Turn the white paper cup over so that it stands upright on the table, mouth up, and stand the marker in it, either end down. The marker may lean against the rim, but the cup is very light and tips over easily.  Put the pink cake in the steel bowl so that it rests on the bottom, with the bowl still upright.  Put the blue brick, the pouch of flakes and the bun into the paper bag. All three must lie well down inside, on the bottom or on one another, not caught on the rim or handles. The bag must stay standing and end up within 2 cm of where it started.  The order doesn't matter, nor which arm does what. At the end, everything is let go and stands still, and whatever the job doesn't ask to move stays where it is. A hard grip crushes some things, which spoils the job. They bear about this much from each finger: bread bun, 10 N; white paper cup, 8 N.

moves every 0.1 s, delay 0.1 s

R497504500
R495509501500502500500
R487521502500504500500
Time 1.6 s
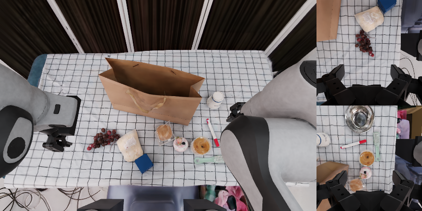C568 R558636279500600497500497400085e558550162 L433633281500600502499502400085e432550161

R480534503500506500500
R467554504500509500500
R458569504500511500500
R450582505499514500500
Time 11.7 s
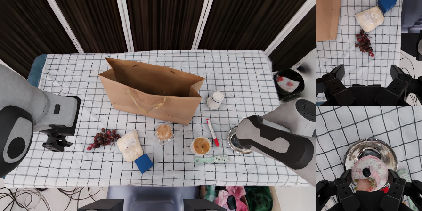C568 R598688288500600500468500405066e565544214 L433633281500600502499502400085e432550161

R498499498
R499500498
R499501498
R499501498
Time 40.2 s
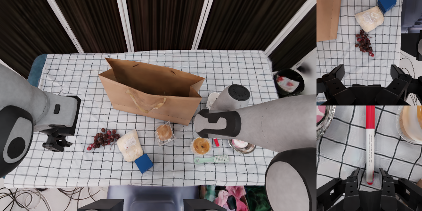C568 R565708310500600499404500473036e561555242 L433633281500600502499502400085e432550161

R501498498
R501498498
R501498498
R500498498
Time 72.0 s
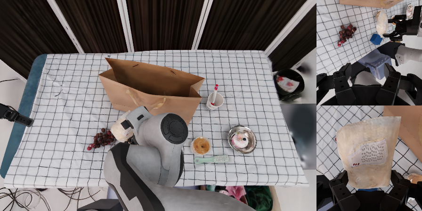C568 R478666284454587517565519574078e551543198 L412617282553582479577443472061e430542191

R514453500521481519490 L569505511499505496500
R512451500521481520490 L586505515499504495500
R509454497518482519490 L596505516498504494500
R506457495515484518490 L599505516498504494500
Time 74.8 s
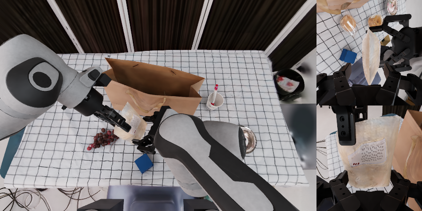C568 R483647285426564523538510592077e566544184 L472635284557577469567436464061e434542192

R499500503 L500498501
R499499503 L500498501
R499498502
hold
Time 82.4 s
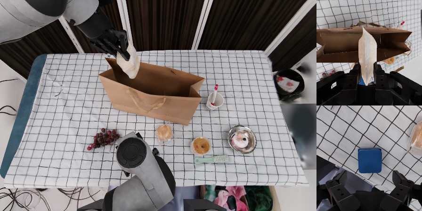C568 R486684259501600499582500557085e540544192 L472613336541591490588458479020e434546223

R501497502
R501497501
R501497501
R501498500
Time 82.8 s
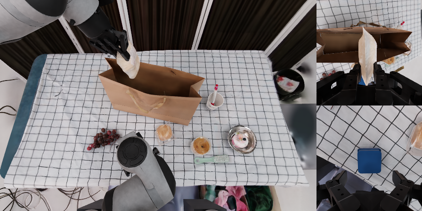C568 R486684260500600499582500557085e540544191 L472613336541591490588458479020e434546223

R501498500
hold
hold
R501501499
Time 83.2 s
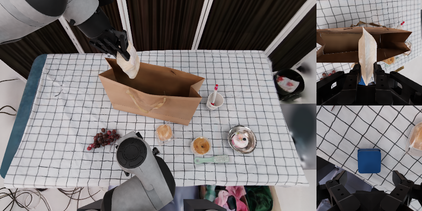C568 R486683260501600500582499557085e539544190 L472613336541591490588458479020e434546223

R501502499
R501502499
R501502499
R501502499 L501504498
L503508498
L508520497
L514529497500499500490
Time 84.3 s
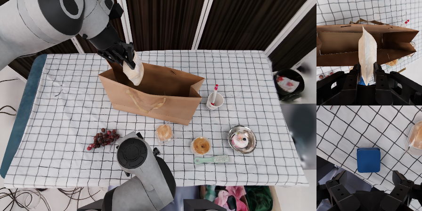C568 R487684259501600500582499557085e539544189 L477626333540591490589459479020e435546222

L522539499
L522538501
L525542501
L527545501
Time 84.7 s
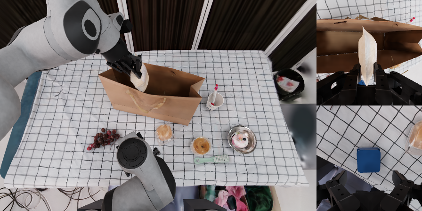C568 R487684259501600500582499557085e539544189 L481636331539592491589460479020e436546223

L525541502
L525543501
L525544502
L524542502
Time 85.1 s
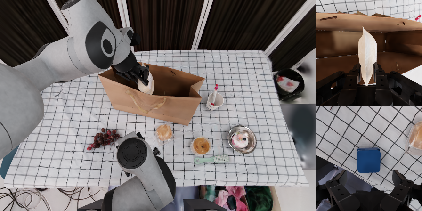C568 R486683259501600500582499557085e539544189 L487648330539592491589460480020e438548227

L526544501
L527546501
L525541502
L524542502
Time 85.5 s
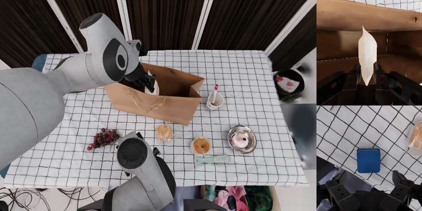C568 R486683260501600500582499557085e539544189 L492660329539592490590460481020e439550231

L523540502500501497490
L522537503500501497490
L520533503501501497490
L518528504501501497490
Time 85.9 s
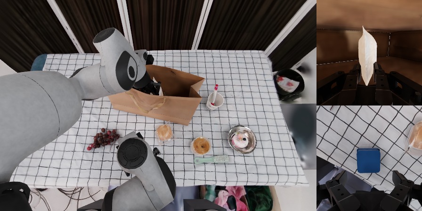C568 R486684260501600500582499557085e539544189 L497670328539592490590460481020e441552236

L516524504501501497490
L513518504501502497490
L512516504501502497490
L512515504501502497490
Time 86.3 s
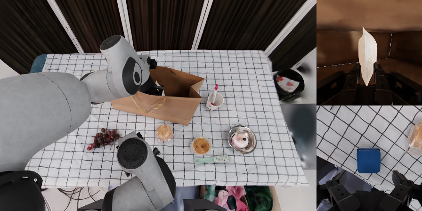C568 R486684259501600500582500557085e539544190 L499674328539592490590460481020e442554239

L512515504501501497490
L513516503501501497490
L512514503501501497490
L511514503501502497490
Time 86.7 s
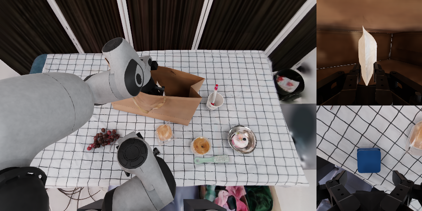C568 R486684259501600500582500557085e539544190 L500676328539592490590460482020e442555240

L511513503501502497490
L510511503501502497490
L509510504501502497490
L508509504501501497490
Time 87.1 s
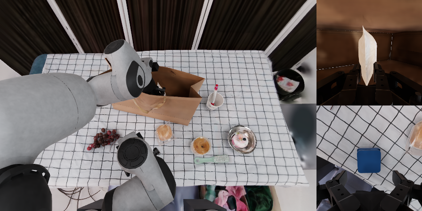C568 R486684259501600500582500557085e539544190 L501678327539592490590460481020e443555240

L508508504501501497490
L508508504501501497490
L508508504501502497490
L507508503
L505506503
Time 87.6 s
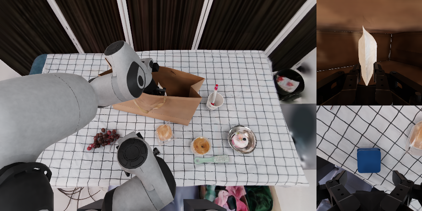C568 R486684259501600500582500557085e539544190 L502680327541591490589458480020e443556241

L504502504
L503499504
L502497504
L501498502
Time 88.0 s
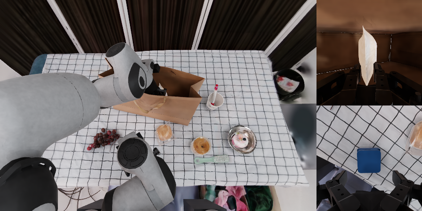C568 R486684259501600500582500557085e539544190 L503680328541591491588458480020e443557242

hold
hold
hold
hold
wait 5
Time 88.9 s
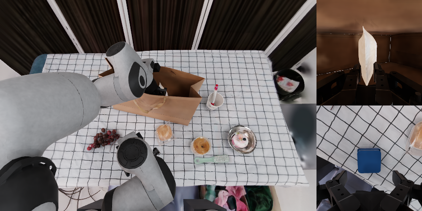C568 R486684259500600500582500557085e539544190 L503680328541591491588458480020e443557243

hold
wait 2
R500503500 L499499500500500500531
R500507500 L499499500500500500531
R500519499 L499499500500500500531
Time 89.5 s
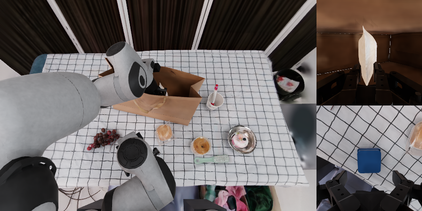C568 R486684259500600500582500557085e539544192 L503680328541590490588457479028e443557243

R501530498500499500500 L499499500500500500523
R503540497 L499501499500500502510
R502544496 L498502499501500504500
R499539495496502502500 L497505499502500510500
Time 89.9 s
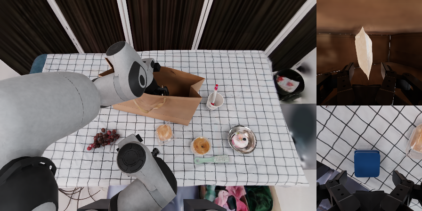C568 R488691261504600505580494559085e540545202 L503680329542590490588457479051e444557243

R495532494495502504500e525511584 L495507499503499515500
R493523493495503505500 L492510500505499522500
R494515495496503503500 L491511502507498526500
R495507498 L486510504508498526500
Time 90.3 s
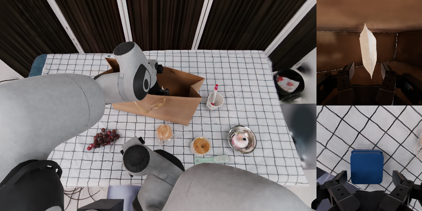C568 R487700259500600499581501559085e545546221 L501683327523597492594476477051e447557242

R496502501 L482509506508498525500
R498499502 L474507509508499520500
R500499502 L468506512507499516500
R501500502501501499460 L463501513505499511500
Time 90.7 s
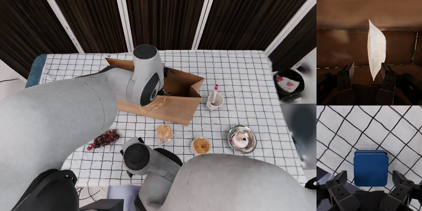C568 R486700258499600499581501559085e545547224 L495684329505600497597494476051e450557241

R502500502501501499460 L460498512504498507500
R502500502501501499460 L463489509503498505500
R502500502500501499465 L467480506502500504500
R502500501500501499479 L474463502502501504500
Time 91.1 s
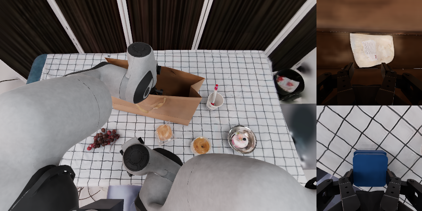C568 R486700259500600500581500558056e545547224 L487684332503600498598497479051e449556240

R502500501500500499479 L480449500502502503500
R502497500500500499479 L487434499502502503500
R502494500 L490425498502502503500
R502484502500501499490 L491418498502502503500
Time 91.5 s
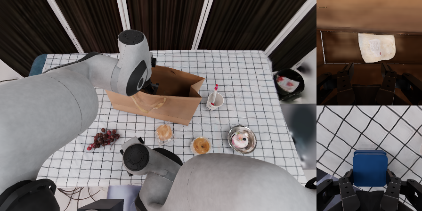C568 R486700259500600500582500558056e545547222 L484668333503600498598497479051e446552234

R503474505500502499490 L491416498502501503500
R507457514502503498490 L484420495502502504500
R513444522505505496490e467494377 L478426493502502504500
R515428530507508495490e473500371 L464439486502503504500
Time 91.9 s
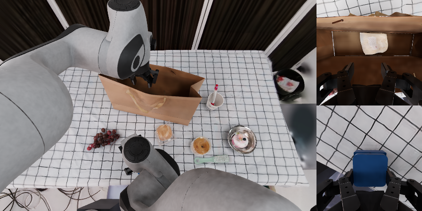C568 R485694259497600492585507552056e543545210 L484643332503600498597496478051e442547224

R511413535509510496490 L453450480503504504500
R508405539509514497490 L436464470503506504500
R508405538506516499490 L425475461502507504500
R509408537504519501490 L415485451502508504500
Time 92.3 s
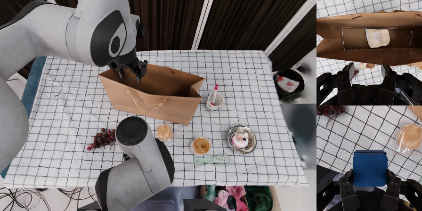C568 R488668271502600499591499541056e538546185 L471629327503600498596496473051e437544213

R507411536502520502490 L410490445502508504500
R506419538501520502490e496503492 L410493443503508504500
R506424540500520501490e496499507 L412493442503508504500
R507436547500520500490 L413493441503508504500
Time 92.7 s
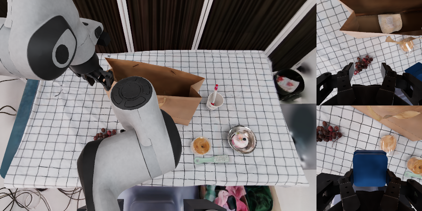C568 R491639285501600501598499518056e537547178 L442625312503600498593496464051e430543195

R507446554499520500490 L413494441503509504500
R506463564498519501490 L418494444503508503500
R504477572497518502490 L423495447502508503500
R501492576496517503490 L435497455502507503500
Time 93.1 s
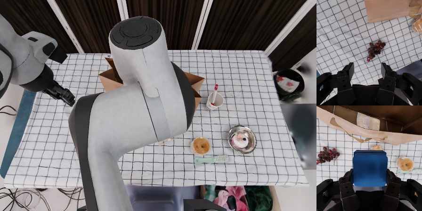C568 R497626304505600505600496495056e539545191 L419622298503600499590496457051e426544181

R498500577495516505490 L446499462502506504500
R494504567495513506490 L462501472502504504500
R490504558496510506490 L473503479501503505500
R487502541496507506490 L483504485501502505500
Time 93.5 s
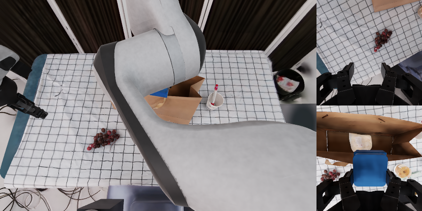C568 R501626322505600503598496481056e545544210 L408621291504600500588496453051e424546173

R485500526497504505490 L489505489500502505500
R485497511498501504490 L491505491500501504500
R485495501 L491504492500501504500
R486494496 L491504492501500504500
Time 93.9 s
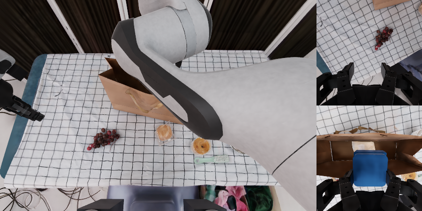C568 R501628330500600500597500476056e552546222 L408621290504600499588496453051e424546172

R487494493 L491504492501500504500
R488495494 L493503493501500504500
R490496494 L496502495
R492497495 L498501498
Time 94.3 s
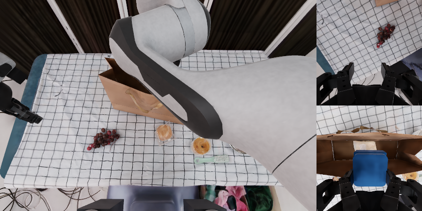C568 R499627330500600500597500477056e552546223 L406622288500600499587499451051e424547171

R495498497
R499499499 L500500503
L500500503
L500500503
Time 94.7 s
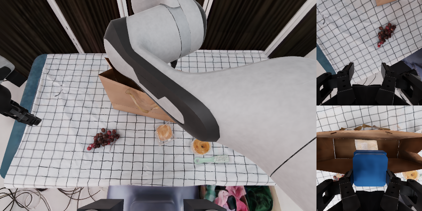C568 R497626329500600500598500478056e552546223 L406622288500600500587500452051e424547169

L500501502
hold
hold
hold
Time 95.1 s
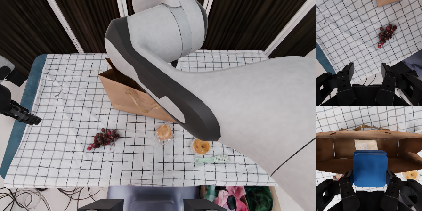C568 R498626329500600500597500477056e552546223 L406622288500600501588501452051e424547169

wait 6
R497504499
R495507499
R490520500
R485533501499501500490
R485546503
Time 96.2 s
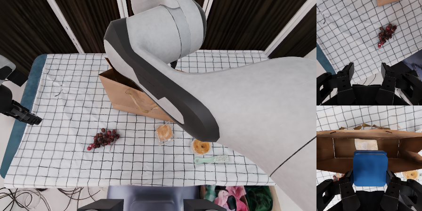C568 R497628328501600499597499478056e552546224 L406622288499600500588500452051e424547170

R484555505
R487551506
R491551506 L500498501
R495551506 L500498501
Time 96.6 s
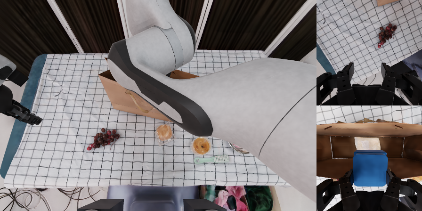C568 R493643328500600498597499477056e554549230 L406622288499600500588501452051e424547170

R497550506
R497553505
R497555505
R496551504
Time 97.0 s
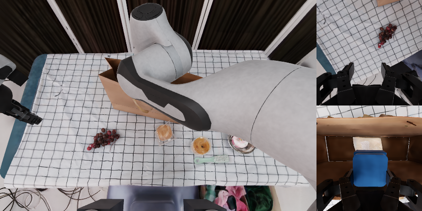C568 R494655328501600498597499477056e556551235 L406622289499600500588501452051e424547170

R495552504
R495552504
R495550504
R496537503
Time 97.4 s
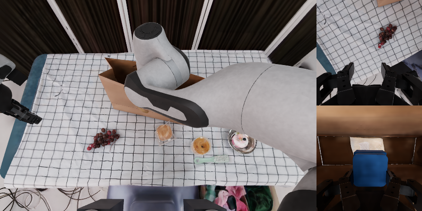C568 R494668328501600498597499477056e558555241 L406622289499600500588501452051e424547170

R496533503
R496528504
R497527504503501500490
R496525503
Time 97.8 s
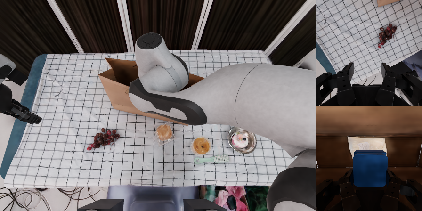C568 R494675328500600498597499477056e558557246 L406622289499600500588501452051e424547170

R496524502
R497521502
R497520503
R497519503
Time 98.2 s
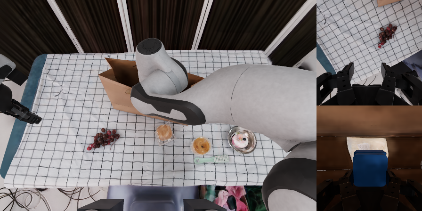C568 R494679328500600498597499477056e558559248 L406622289499600500588501452051e424547170

R497517503
R497517502
R497516502
R497514502
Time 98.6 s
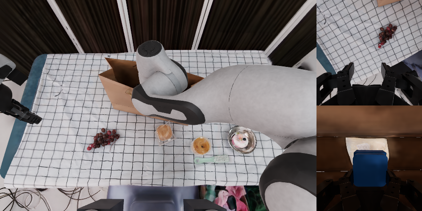C568 R494681329500600498597499476056e558560249 L406622289499600500588501452051e424547170

R497512502
R497511502
R497510502
R497509501
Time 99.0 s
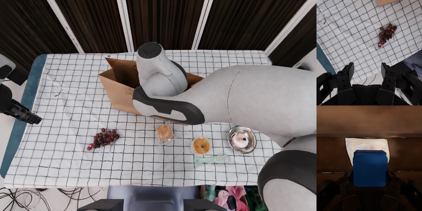C568 R493683329500600499597500476056e558561250 L406622289499600500588501452051e424547170

R498506500
R499503501
hold
R501499501
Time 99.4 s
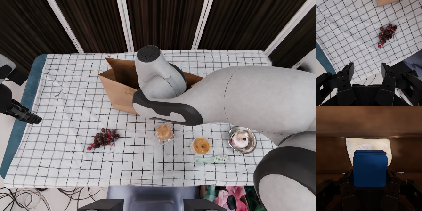C568 R493685329500600500597500476056e557561251 L406622289499600500588501452051e424547170

R501498501
R500498501
R500498501
R500498501
R500498501
R500498501
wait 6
R501500499500500500519 L504502499500502500500
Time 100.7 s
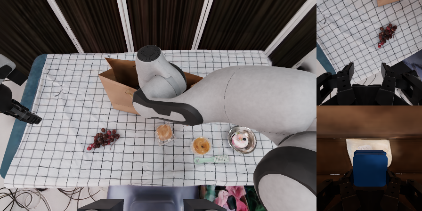C568 R493685329500600500597500476056e557561251 L406622289499600500588501452051e424547170

R501500499500500500519 L508504498500505500500
R501500499500500500519 L521510496500512501534
R501500499500500500513 L532517495500519502534
R501497499 L550527491501529504533
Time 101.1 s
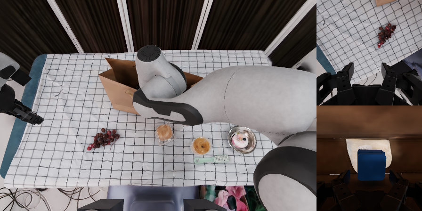C568 R493685329500600500597500476075e557561251 L409623288498600499585501447064e424547170

R501495499 L563534489502537505521
R501488499 L574540486503544506509
R501482499 L579543483504549506500
R501469498 L580543481505551507500
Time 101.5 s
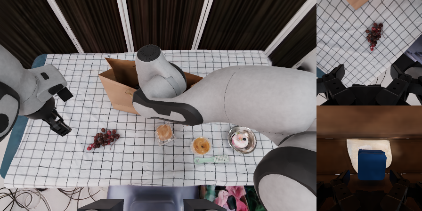C568 R492683330500600501597500476075e557560249 L434635286492600499553503415085e422547171

R502458496 L579543482505552507500
R502443495 L580543482505553507500
R502432494 L580544484505554507500
R503421494 L580545487504554507500
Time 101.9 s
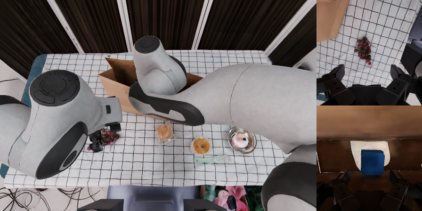C568 R492671331500600501597500475075e557556244 L457645281487599507511508401085e421547173

R503416494 L579548491503553508500
R507418491 L575552498501552508500
R510423489498499500500 L573556505501552509500
R521436482498502501500 L568561515500552509500
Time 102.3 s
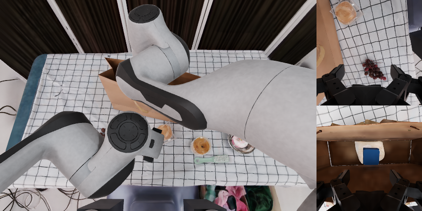C568 R493646331501600502597499474075e554550232 L481658278485597517459510409085e426544184

R530446477498505501500 L565564524500551509500
R546461469498508501500 L559565532499549508500
R559471462499511500500 L554566537499546507500
R573484453499514500500 L545559536499540506500
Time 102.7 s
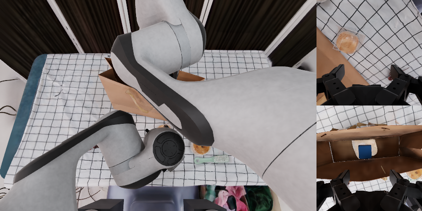C568 R503631326499600500594500466075e549545217 L498676284487596525420505440085e440543204

R583491447500517499500 L538552534499534505500
R586495444501518499500 L526537528499525503500
R585496443502518499500 L518523523500519502500
R581497444502518500500e475510430 L510510516501513500500
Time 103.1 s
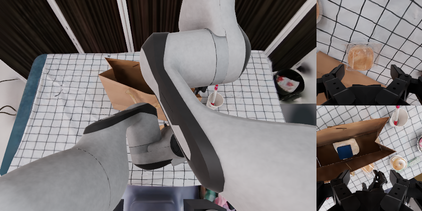C568 R531628311502600499584497446075e541544195 L508690291489596525407499463085e452548221

R578497445502517501500e479512438 L505502511502509499500
R571498448502516503500 L502498508502506499500
R563499451502515504500 L500497506502505499500
R550499458502512504500 L500498506501505499500
